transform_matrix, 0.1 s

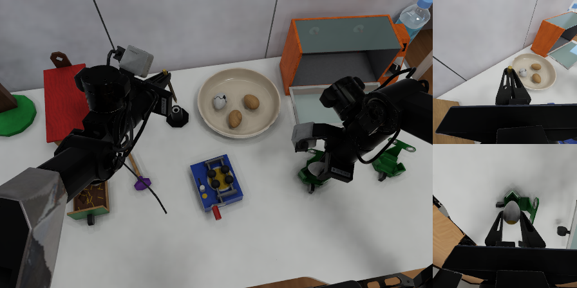R 288 -219 59, 1 19 -98, 90 -43 -7, 33. L 499 80 174, 76 -56 -32, -60 -80 -1, 6. Camera 82 49 673, 44 -8 -89, -18 -98 0
right matrix: 0.435 0.901 0.008 0.288 0.884 -0.428 0.187 -0.219 0.172 -0.074 -0.982 0.059; gripper: 0.033
left matrix: 0.252 -0.595 0.763 0.499 -0.194 -0.804 -0.563 0.080 0.948 -0.006 -0.318 0.174; gripper: 0.006

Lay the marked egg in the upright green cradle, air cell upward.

right matrix: 0.436 0.900 0.004 0.288 0.882 -0.429 0.194 -0.217 0.177 -0.081 -0.981 0.045; gripper: 0.026
left matrix: 0.315 -0.595 0.739 0.499 -0.230 -0.804 -0.549 0.080 0.921 0.003 -0.390 0.165; gripper: 0.000
